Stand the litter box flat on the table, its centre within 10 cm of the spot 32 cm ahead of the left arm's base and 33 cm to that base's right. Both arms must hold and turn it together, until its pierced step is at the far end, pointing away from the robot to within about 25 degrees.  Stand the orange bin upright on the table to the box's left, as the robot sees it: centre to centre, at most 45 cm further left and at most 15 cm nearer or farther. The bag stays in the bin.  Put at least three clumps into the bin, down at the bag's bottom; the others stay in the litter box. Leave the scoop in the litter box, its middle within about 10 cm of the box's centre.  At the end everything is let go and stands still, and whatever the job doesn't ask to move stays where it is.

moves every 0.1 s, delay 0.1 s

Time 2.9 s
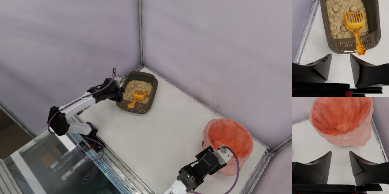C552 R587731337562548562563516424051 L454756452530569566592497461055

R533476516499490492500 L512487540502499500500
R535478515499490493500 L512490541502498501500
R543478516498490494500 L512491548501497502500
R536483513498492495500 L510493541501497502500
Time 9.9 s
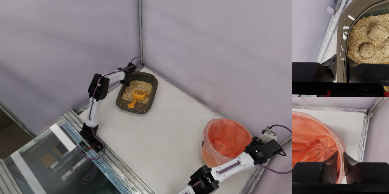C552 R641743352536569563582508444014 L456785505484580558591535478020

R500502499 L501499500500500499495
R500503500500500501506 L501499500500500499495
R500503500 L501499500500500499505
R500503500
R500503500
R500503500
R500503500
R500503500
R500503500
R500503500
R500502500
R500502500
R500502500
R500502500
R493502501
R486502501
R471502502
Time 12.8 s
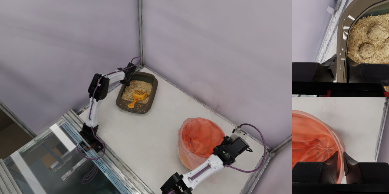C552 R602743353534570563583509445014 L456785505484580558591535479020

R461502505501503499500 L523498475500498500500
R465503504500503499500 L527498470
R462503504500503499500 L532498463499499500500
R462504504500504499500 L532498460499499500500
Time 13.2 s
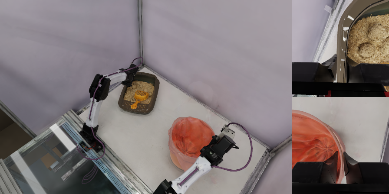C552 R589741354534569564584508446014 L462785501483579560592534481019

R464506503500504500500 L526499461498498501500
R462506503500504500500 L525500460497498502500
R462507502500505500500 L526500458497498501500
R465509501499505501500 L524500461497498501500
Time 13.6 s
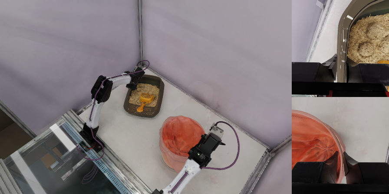C552 R576741355535568565584507447014 L469785493482578560593534484018

R463508501499505501500 L527500459497498501500
R462508501499506501500 L529500458496499501500
R465511500498506501500 L527499460496499501500
R462511499498506502500 L529499460496499501500
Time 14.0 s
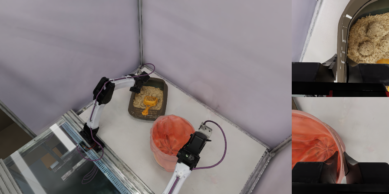C552 R562740357534567566585507448014 L477784483480578559593534486018

R463511498498506502500 L531500462497499501505
R467512498497507501500 L528500468
R464513498497507501500 L530500469499497500500
R464513498497507501500 L531500468500497500500
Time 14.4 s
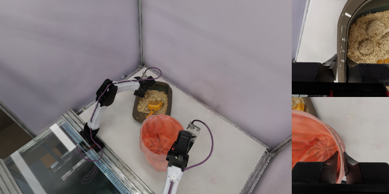C552 R549739358533567567586509449014 L484784474479579558593535486017

R468513498497508501500 L530500470500497499500
R467512498497508500500 L532500468500497499500
R466512497497509500500 L533501466500497499500
R468512497497508499500 L531500469500497499500
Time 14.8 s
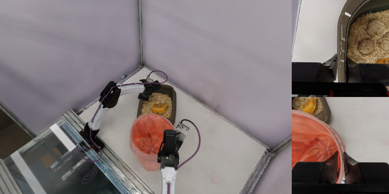C552 R536740359532567567586509449014 L492784466477579557593536488017

R466512497496508500500 L532501467500496499500
R468512498496508499500 L531501467500496499500
R473510500496508498500 L529501469500496499500
R481510501497508498500 L526501471500497498500
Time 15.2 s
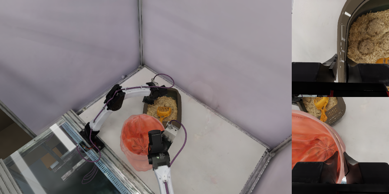C552 R523740358531568567586510450014 L500784458476579556593536490017

R490510500497508498500 L522501474500497498500
R496510499497507498500 L520501477
R497509500497506498500 L518501480
R497510501497505497500 L517501482
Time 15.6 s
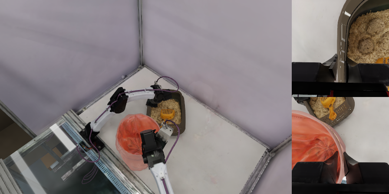C552 R520740358533568566584511447014 L504784453475579556593536492017

R497510501497504497500 L515501484
R499510502497503497500 L515501485
R500509502497503497500 L515501485500500499500
R501509502497503497500 L516501485
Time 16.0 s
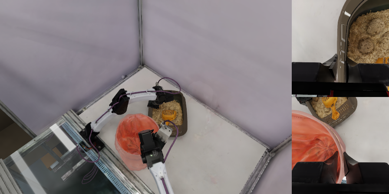C552 R519740358534568565583511446014 L506784450474579556593536493017

R501509502497503497500 L515501486
R501509502497503497500 L513501488
R501509502497502497500 L510501490
R502509501497502498532 L509501492500500498535
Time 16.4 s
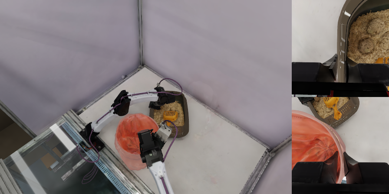C552 R518740358535568565583510445014 L508784448473579556593536494017

R502509499497501498532 L508501492500500498535
R502507498498501499525 L507501493501501500528
R503500498 L500501498501501503500
R502495499 L496501501501501504500
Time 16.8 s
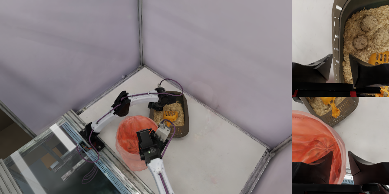C552 R518744358536570561582506444045 L513783445479581555595530494051

R502494500 L492503503501501505500
R502494500 L492504503501501505500
R502494500 L492503503501501505500
R501496501 L493503502501501505500
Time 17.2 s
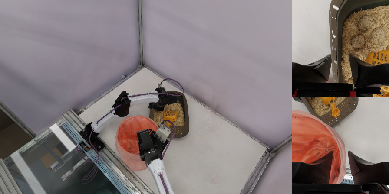C552 R518743358536570562582507444045 L513783445478581555595530494051

R501498502 L493503502501501505500
R500500502 L495502501501501503500
R500500502 L497500501
R500500502 L498499501
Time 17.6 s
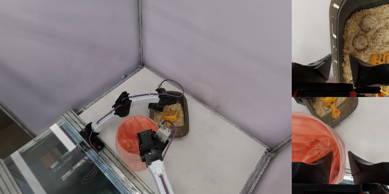C552 R519743358536569563582508444045 L511785446475579556594535493051

L501496501
L502495501
L503495500
L502495500
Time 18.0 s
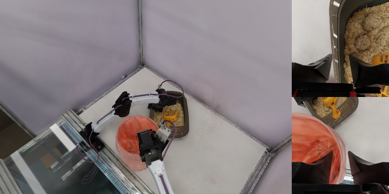C552 R519742358536569563582508444045 L510786446474579556593536493051

L502495500
L502495500
L502495500
L502495500
R500495500 L504488500500500496500
R500489500 L506482500500500493500
R500472501 L510465500501500487500
R500456501 L514451499501500481500
R504453508499498500508 L513445495500502479500
R510462511496496499508 L512446491498504479500
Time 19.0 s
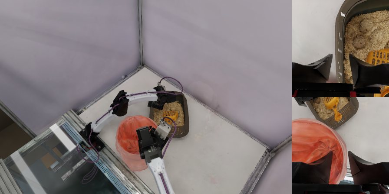C552 R518735360536568564582509444046 L512776446482579558596526494051

R512478510493495499506 L509458489497505484500
R513491517490491500500 L504467484496509489500
R511497525490487501500 L498473479495512493500
R513498533491484502500 L492474475495515496500
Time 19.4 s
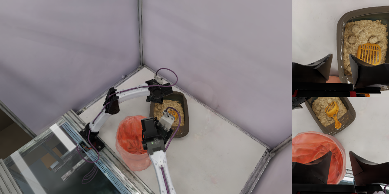C552 R525727367537570561583504445052 L511759444498581559599511489051

R513499538492483503500 L492467472496517495500
R510497541494481504500 L493463471497519494500
R509494543496481504500 L492464470498519495500
R503492533499483504500 L496477477497515497500
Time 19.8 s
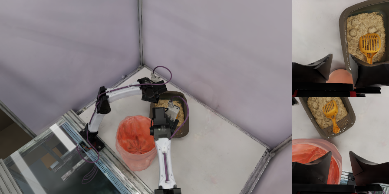C552 R532729378531576557588498453052 L505747437509581558597507475051

R502494533499484504500 L496479477498515498500
R503495533499484504500 L494481476498516500500
R506494540499483505500 L490478472498518500500
R505498530498486504500 L492480476498515500500
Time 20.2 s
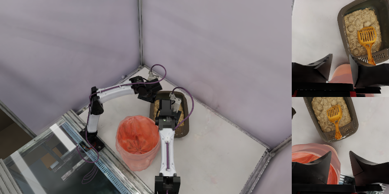C552 R536729388525577558593498462052 L502740432517580558593505465051

R499508527496486504500 L490478474498516500500
R494513526496485504500 L489479472499517501500
R493514532497485504500 L489479467499519502500
R492520535497486504500 L492484460498520502500
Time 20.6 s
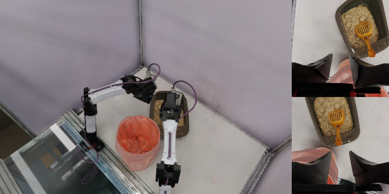C552 R538733399518580557596497474052 L497730425528578556587505451051

R491525534496486504500 L494489457497520502500
R489526533496487505500 L497494455497520502500
R490514524499489505500 L500501466496515503500
R489515524500490504500 L502506463496516504500
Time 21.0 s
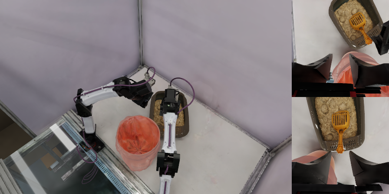C552 R538743409513584553598496482052 L494724415537577552578505438051

R489517524501489504500 L504509460496516504500
R488519531503489504500 L504510451496519504500
R488526531502489504500 L504509445496521502500
R488530527501490505500 L503507446496521501500
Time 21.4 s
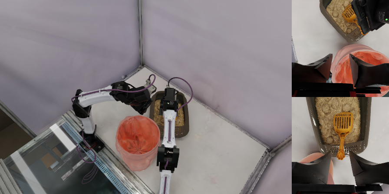C552 R538751414510586551599495489052 L494725404542578546568506427051

R490527523501492505500 L504506448496520501500
R490519518502494505500 L507505447496519499500
R490514513503495504500 L509506446497520499500
R491512509503496504500 L509507446497519498500
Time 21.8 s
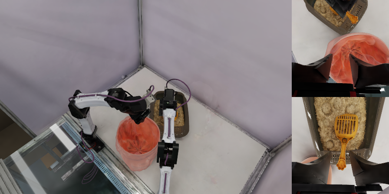C552 R537761419507587549600495493052 L492725390549579537552507415051

R491507506503496504500 L509505445498520497500
R492498506504497504500 L510503445498519496500
R491491507505497504500 L510502445498519496500
R492489506505497505500 L510502446499519495500
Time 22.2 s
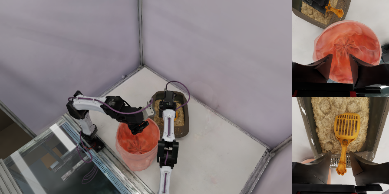C552 R538766420507587548600495494052 L491726373557578526533507406051

R492490504504497505500 L510504446500518495500
R491491503503497505500 L511505447500518495500
R491491502503497504500 L512503461500512495500
R494491501502498503500 L513503466500511495500
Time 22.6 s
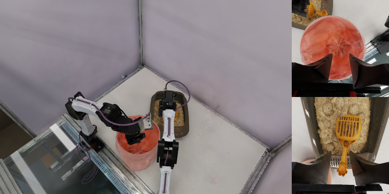C552 R536766421504587549600498496052 L490726359564576515515507401051

R497491501 L513505468501509496500
R499492500 L512506466501510496500
R500492500 L511507466501509496500
R501492500 L513508470501508497500
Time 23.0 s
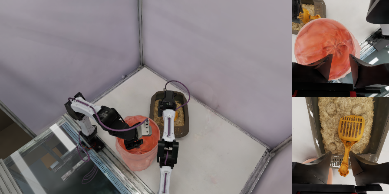C552 R535766421501587550600500497052 L490725353568573510507507401051

R501492500 L513509475501506498500
R501492500 L513509480501504499500
R501493500 L513510480501504499500
R501495499 L513510480501504499500
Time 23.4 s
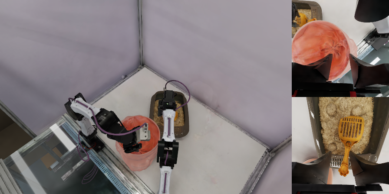C552 R535764422501586551600500497052 L490725350569571509504509400051

R501497498 L512509478501505499500
R500499498 L512510477501505499500
L512510478501505499500
L512510481500503499500
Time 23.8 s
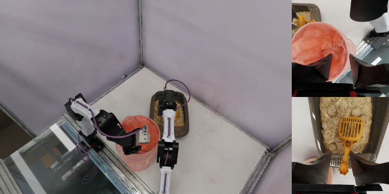C552 R535763421501586551600500497052 L490725348571571507501510400051

R501502500 L512509485
R501502500 L512510487
R500502500 L511510487
L511510487
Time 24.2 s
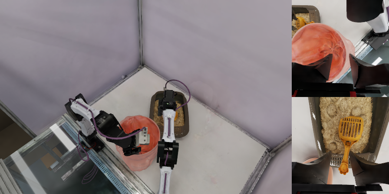C552 R535763421501586551600500497052 L491725346572570507500510400051

L509510488
L506507491
L502502495
L500499499
